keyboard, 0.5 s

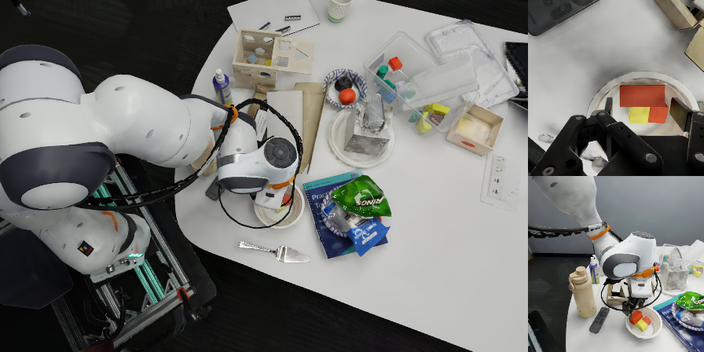R 24 995 238, -3 100 0, 86 3 51, 70. Camera 1076, 0 96 28, 100 0 0

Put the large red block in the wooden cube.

> f15 x1
